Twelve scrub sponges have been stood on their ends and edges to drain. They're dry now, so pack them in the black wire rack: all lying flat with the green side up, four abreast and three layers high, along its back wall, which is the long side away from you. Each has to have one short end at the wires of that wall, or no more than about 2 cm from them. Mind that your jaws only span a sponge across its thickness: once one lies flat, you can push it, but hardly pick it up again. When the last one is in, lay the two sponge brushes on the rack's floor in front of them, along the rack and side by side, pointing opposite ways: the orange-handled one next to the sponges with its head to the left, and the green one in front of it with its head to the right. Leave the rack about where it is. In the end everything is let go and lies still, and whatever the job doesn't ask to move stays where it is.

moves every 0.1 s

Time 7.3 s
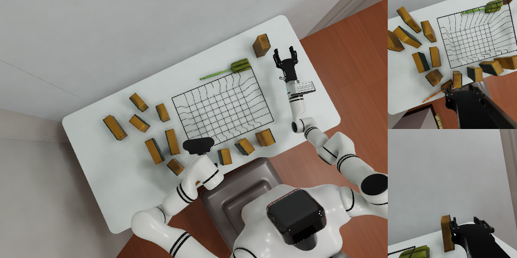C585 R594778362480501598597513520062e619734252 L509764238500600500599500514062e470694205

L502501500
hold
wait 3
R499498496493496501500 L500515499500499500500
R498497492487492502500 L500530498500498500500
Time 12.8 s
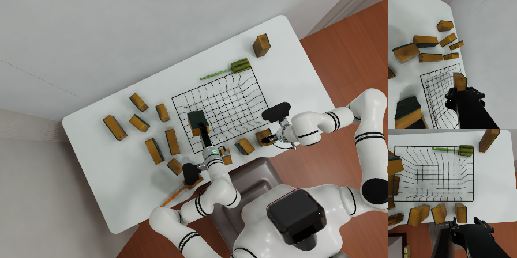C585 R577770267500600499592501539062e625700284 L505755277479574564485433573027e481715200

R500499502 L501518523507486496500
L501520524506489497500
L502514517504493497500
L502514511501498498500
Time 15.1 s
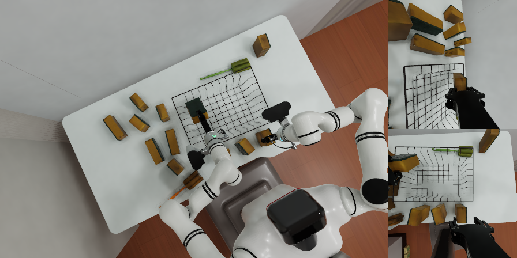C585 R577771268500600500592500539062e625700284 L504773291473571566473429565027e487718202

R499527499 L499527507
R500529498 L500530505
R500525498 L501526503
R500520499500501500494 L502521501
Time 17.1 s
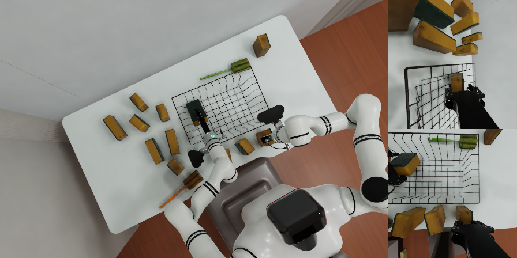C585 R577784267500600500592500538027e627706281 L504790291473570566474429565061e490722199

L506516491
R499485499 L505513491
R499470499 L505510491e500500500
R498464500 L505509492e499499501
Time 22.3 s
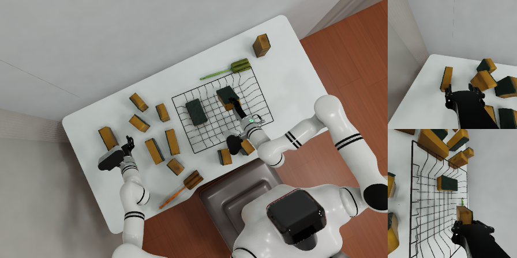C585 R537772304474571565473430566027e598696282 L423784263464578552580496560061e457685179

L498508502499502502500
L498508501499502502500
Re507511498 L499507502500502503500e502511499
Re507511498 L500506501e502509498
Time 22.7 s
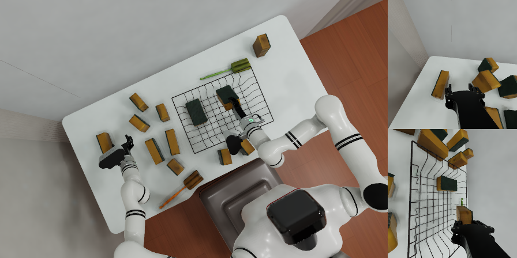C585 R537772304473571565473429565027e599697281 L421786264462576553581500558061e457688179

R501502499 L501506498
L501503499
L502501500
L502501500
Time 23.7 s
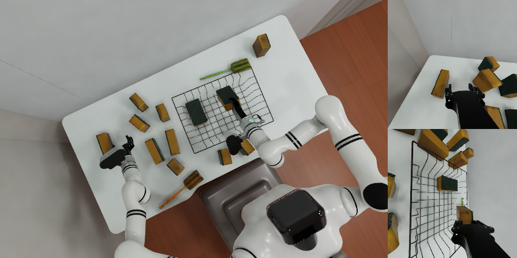C585 R537773304473571566473429565027e600700281 L421785265462575555582499558061e458691177

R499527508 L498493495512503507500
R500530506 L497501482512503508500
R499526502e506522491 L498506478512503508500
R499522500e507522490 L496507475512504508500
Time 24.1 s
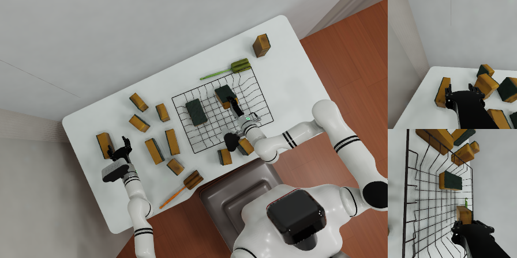C585 R536783307473570566473429565027e601705278 L418780262457555571585499553061e466706159

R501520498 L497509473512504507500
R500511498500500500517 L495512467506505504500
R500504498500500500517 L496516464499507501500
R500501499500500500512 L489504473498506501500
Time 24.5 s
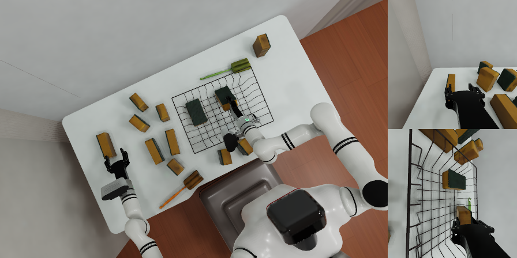C585 R536787306474571566473429565042e602709276 L415783250460548578589501546061e476715149

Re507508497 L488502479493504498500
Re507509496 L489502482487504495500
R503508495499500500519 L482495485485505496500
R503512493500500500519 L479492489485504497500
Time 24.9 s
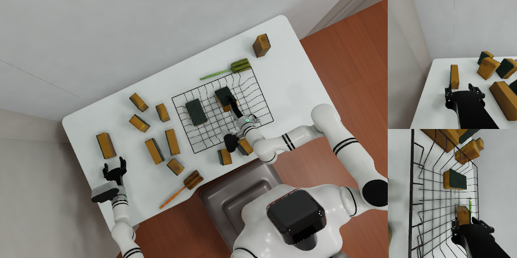C585 R537788306474571566474429565054e603712275 L413788242470565569591499541061e464701152

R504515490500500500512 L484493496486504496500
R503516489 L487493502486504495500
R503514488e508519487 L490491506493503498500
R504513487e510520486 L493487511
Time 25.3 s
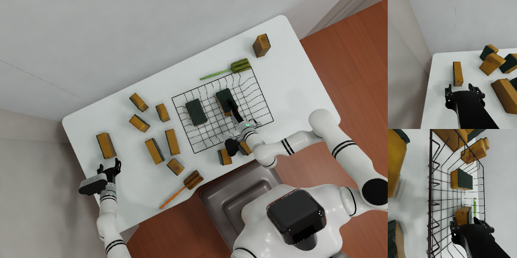C585 R538794302473570566473429565061e604717272 L409787242476576560593500537061e457688163

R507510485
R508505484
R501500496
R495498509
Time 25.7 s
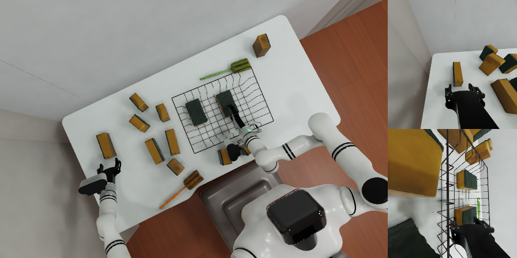C585 R540796298474571565473430566061e606720269 L410787242477576560593500537061e457688163

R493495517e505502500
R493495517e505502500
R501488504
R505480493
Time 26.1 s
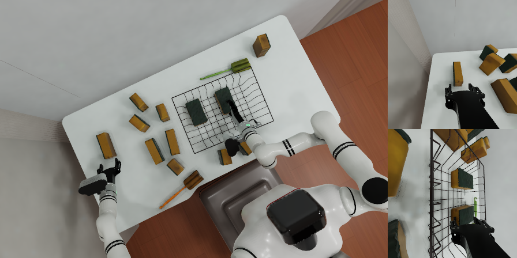C585 R539793301474571565474429566061e606719270 L409787242477577560593500537061e457688163

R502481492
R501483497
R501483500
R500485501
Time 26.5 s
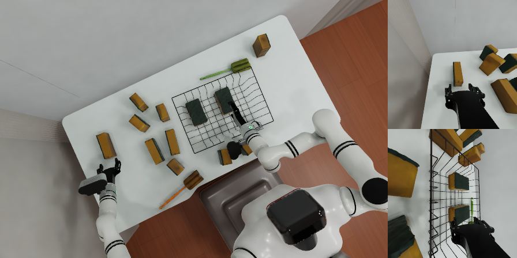C585 R539786299474571565473430566061e607718272 L409786242477576560593500537061e457687163

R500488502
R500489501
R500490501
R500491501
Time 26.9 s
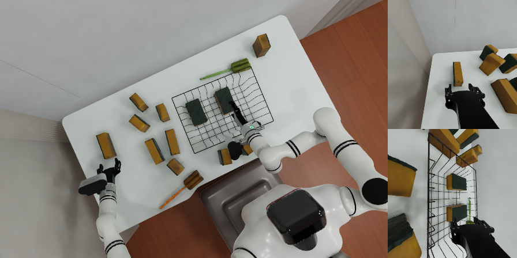C585 R540783299474571565473429566061e606716273 L409786242477576560593500537061e457687163

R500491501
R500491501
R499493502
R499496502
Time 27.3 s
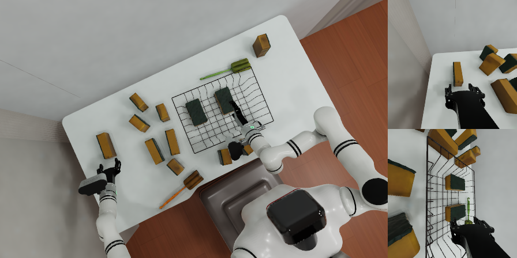C585 R540780299474571565473429566061e606716273 L409786242477576560593500537061e457687163

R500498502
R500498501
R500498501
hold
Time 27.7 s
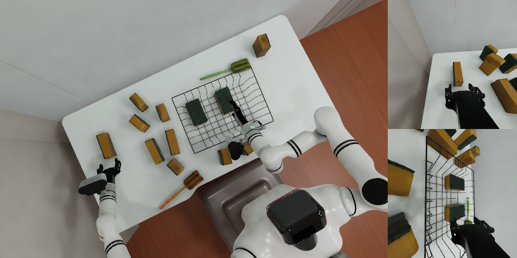C585 R540780299474571566473429565061e606716273 L409786242477576560593500537061e457687163

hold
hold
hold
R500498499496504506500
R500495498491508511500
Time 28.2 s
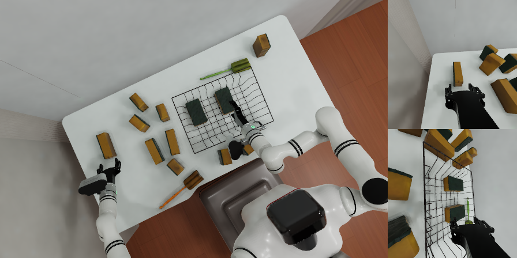C585 R539779298472572564480431569061e608716273 L409786242477576560593500537061e457688164

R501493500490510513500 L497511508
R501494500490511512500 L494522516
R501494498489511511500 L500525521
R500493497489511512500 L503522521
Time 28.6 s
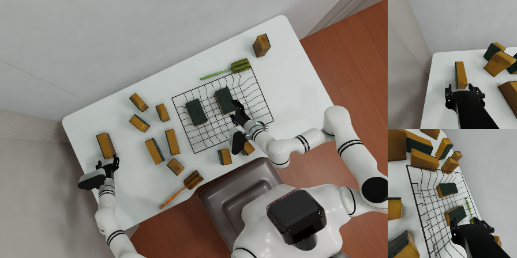C585 R539776298468575557504441581061e614718273 L405793246475576560593501537061e459696171

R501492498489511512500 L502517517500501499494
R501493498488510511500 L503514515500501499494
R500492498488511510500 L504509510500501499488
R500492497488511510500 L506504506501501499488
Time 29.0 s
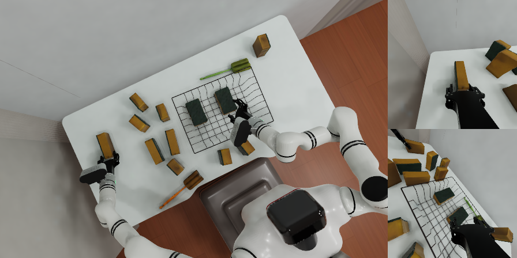C585 R538772297463579550527458587061e618719272 L405798250476577560593501536051e463703179

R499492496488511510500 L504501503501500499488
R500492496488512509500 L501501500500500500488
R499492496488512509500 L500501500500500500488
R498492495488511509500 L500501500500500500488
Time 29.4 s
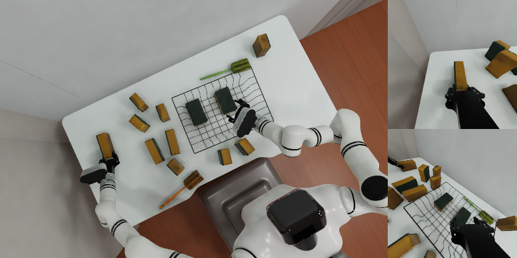C585 R538768296460581543547478586061e619721270 L405798250476576560593500537034e463703179

R499492496487511509500 L502501502500500500488
R498492496487511508500 L502500502500500500488
R499493496488510507500 L505486500502505501488
R498494496490509506500 L508471500505509501488
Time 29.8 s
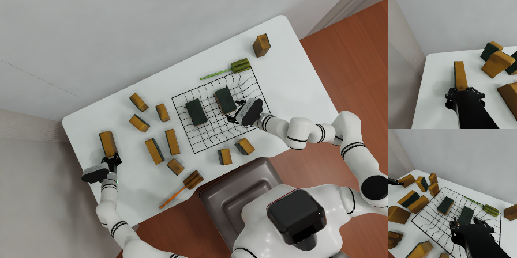C585 R537764295456583535561499579061e619722269 L409794252480575563595499531026e462701176

R499495497491508504500 L505467497505509501494
R498495496491507504500 L512472497505509501494
R497493497491507505500 L522475501506510501494
R498493497491507505500 L525476500506511501504
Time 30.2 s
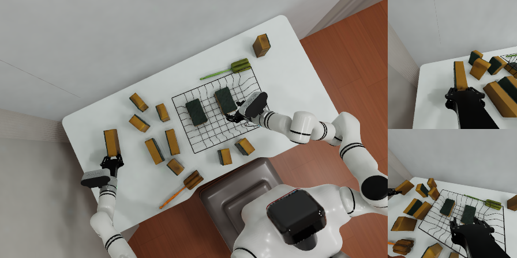C585 R536761294454584529570514570061e618723268 L416782253489569572599499516026e459695165

R498494497492508504500 L526479500505510501500
R497494497492508503500 L529481501505510501500
R497494496491507504500 L530482502506511501500
R498496497494504503500 L517490499503506500500
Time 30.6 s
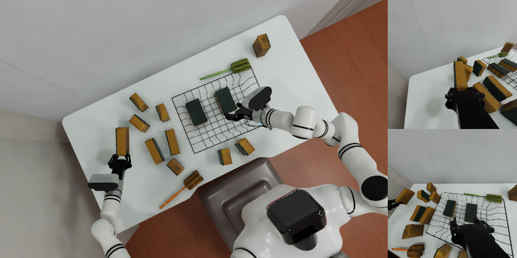C585 R536759293452584525576526560061e616723268 L428775254500562578600500501025e459692158

R499497498494504502500e500496505 L520492500503506500500
R498496498492507502500e499495505 L528488504505509501500
R498493500492508503500 L534486504506510500500
R498495498495504502500 L522491502503507500500
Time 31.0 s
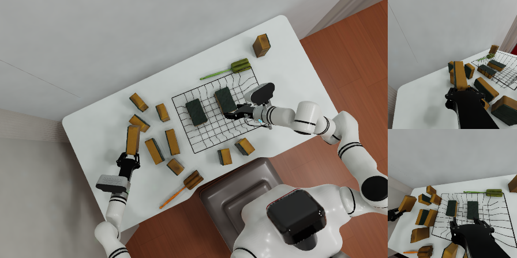C585 R535757293451585520580534550061e615722269 L438770255509557582599501488025e460692154

R498496498495504502500 L523493502503507500500
R498494497492506503500 L530490505505509501500
R498494497491507503500 L537489505506510500500
R498496498494505501500 L525494503504507499500
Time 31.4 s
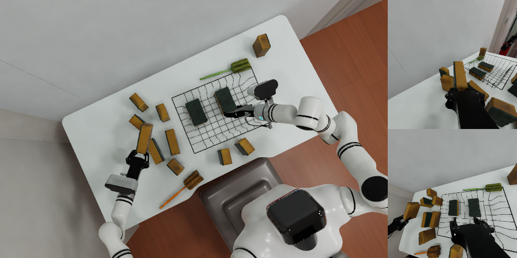C585 R535755292450585516582542538061e614721270 L450766257519552584597504476025e461693152

R497496498494505501500 L525495504503507499500
R497494497492506502500 L531492507505509500500
R498494497491507503500e500495505 L538490508506511500500
R498496498494505502500e502495505 L526495504503507500500
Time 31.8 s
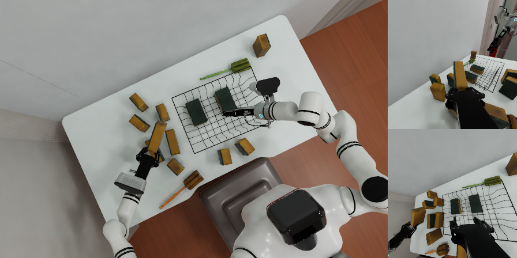C585 R534753291448585511584548526061e613720271 L461763259529547584593506465025e461695153

R499496500495505501500 L526496505504507500500
R498494499493506501500 L532495507505509501500
R497494498491507502500 L539494508505510500500
R497496498494505502500 L527496506504507500500
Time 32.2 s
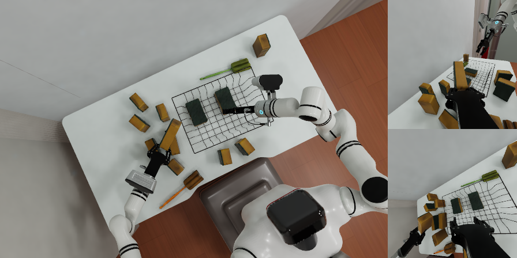C585 R534751291447585508585552513061e612719272 L473761262538542583588510454026e462697154

R498496497494504501500 L527498507504508500500
R498495497492506501500 L532497509505510500500
R497494498491507501500 L539495511506511500500
R498496498494505501500e502494506 L527498507504507500500
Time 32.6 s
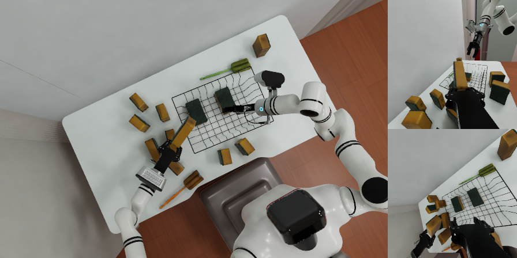C585 R533750290446584503584554499061e610718272 L485760265548536580582514445026e462701158

R498496498494504501500e503494506 L528500508504508500500
R499495499492506501500 L532501511505510501500
R498494499491508501500 L539500513506511500500
R498496498494505500500 L527499510504508500500
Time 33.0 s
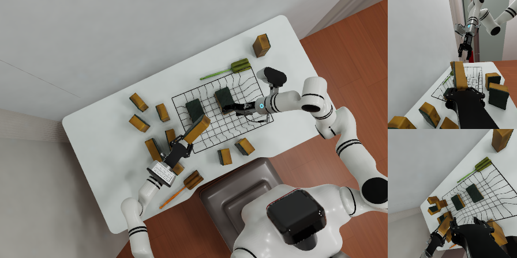C585 R533748290445584499583554485061e610716274 L496760268557532576574519436026e464705164

R498497498494504500500 L523503510503507500500
R498496498493504500500 L522506513504508500500
R498496498494504500500e502495505 L525506512504508500500
R498496499496504501500e504495505 L521503511503506500500
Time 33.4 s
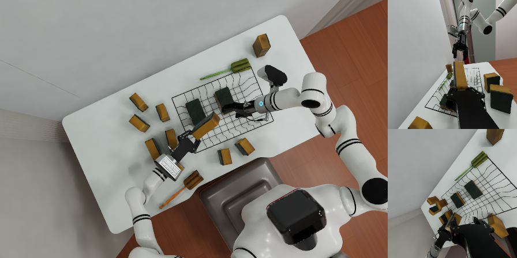C585 R532747289445583495581553475061e610715275 L504762273564529571567524430026e466709172

R499497500497503501500 L517503508502505500500
R500499500497502500500 L513503507502505500500
L509502504501503499500
R499496499493506500500 L505500502
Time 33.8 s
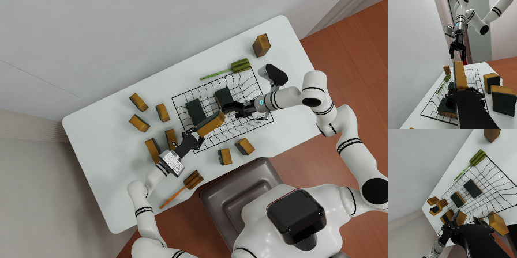C585 R532746289444583493580551469061e610714275 L508764275567527569564525427026e468711177

R497493498487511500500 L503499500
R496494497485511499500 L502499500
R496494496485510499500e499491506
R497495496485511499500e501491507
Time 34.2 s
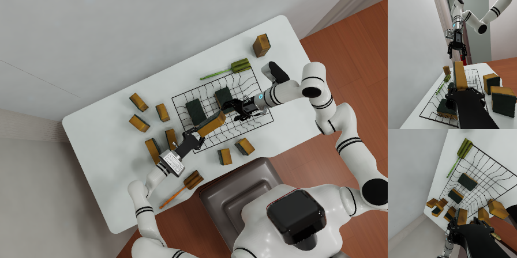C585 R531744287443581484573541445061e608712276 L508763275568527568564525427026e468711178

R498495499485511498500
R497497499485511498500
R496498498485511498500
R498499498491506499500
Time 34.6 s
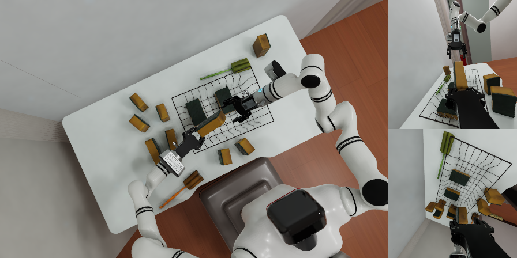C585 R530743287442578477564526427061e607710278 L508763275568527568564525427026e468711177

R498499499
hold
hold
hold
R491508496
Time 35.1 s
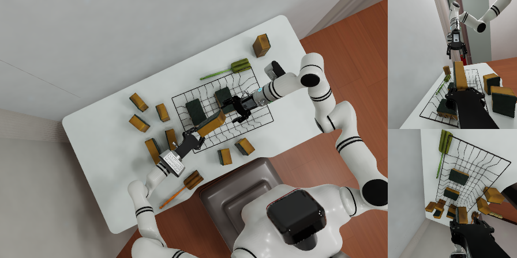C585 R529744287442578477563525427061e607710277 L508763275568527568564525427026e468711177

R484517493500500499500
R484520491
R486518493
R490514494500499500494
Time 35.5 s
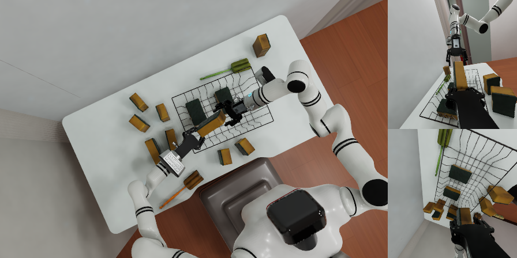C585 R523750284443578476564525427060e604713275 L508763275568527568564525427026e468711177

R492512495500500500494
R496507498500500500488
R500504499500500499488
R501502500500500499488
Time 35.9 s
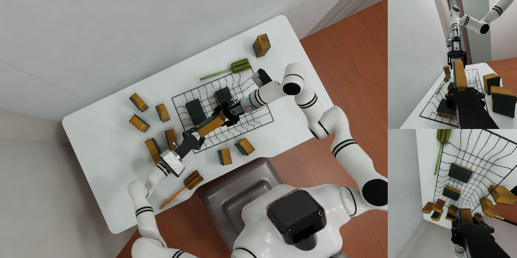C585 R522753283443579476564525427046e603714274 L508763275568527568564525427026e468711177

R500501500500500500488
R500500500500500500488
R500500500500500500488
R500500500500500500488
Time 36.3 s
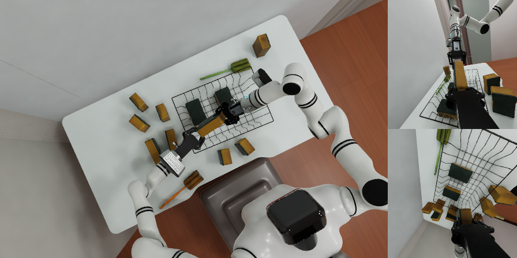C585 R522753283443579476564525427031e603714274 L508763275568527569564525427026e468711177

R500500500500500500488
R500500500500500500488
R500500500500500500488
R500500500500500500494
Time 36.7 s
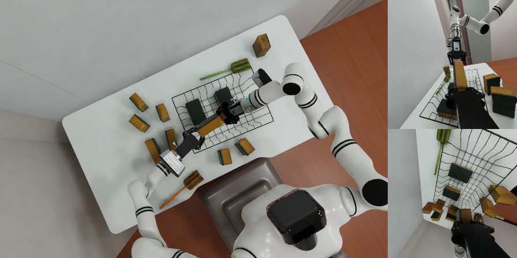C585 R522753283443579476564525427025e603714274 L508763275568527569564525427026e468711177

R500500500500500500494
R500500500500500500494 L500501500500500500523
R501500500500500500504 L500501500500500500523
L501500500501500500515
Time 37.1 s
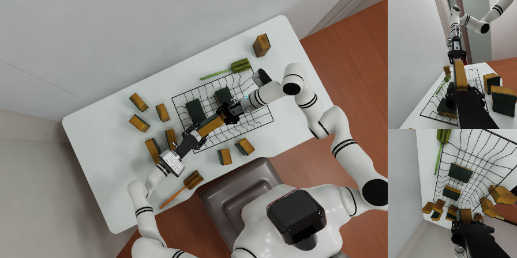C585 R522753283443579476564525427026e603714274 L508764275567527569564525427046e468711177

hold
hold
hold
hold
R504500504504504497500 L490495490500500500515
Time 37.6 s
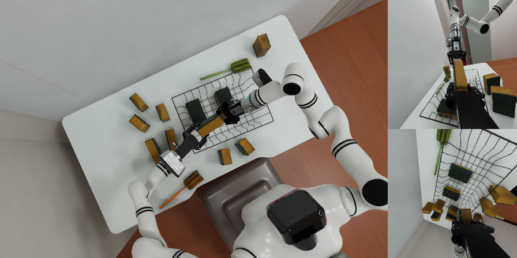C585 R522753284443579478563525426026e603714273 L508763274568526568564525427050e468711177

R509499507509508494500 L480492479500500500515
R507499505508506495500 L478494482500499501509
R510502508509507495500 L485496490496494500500
R515505513511510493500e507501502 L490495495493489499500
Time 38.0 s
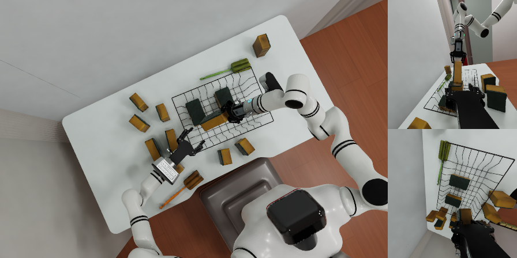C585 R527753287449586495556529422026e604715273 L503760269565528571568522430061e465707170

R517507515513511492500e508500502 L487498497491485500500
R518508519513511492500 L486502499490484500500
R519509518513510492500 L486502501491484500500
R519510518513510492500 L487503503491484500500
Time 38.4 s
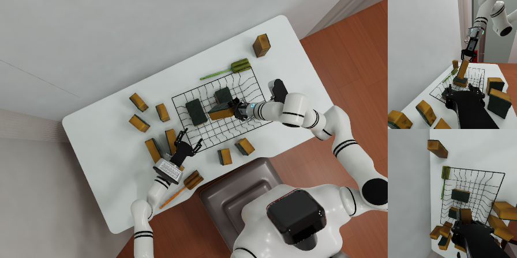C585 R535757294461590519547538420026e605716273 L499760270548537579582512445061e462701159

R518510517512511493500 L486503503490484500500
R518511517512511493500 L486503504490484500500
R518512516513511492500e500498502 L485502505491484501500
R518512516513511492500e499496503 L486501506491484501500
